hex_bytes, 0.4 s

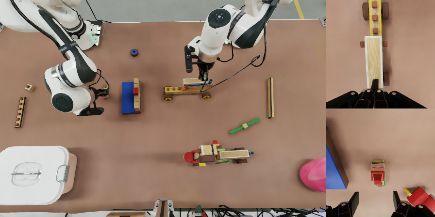R -364 823 409, -3 84 54, -100 1 -7, 63. L 176 750 447, 2 100 -1, -1 1 100, 1. Camera 933, -2 94 35, 100 2 0

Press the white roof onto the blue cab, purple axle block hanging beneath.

800800800800800800490800802824800800800FED
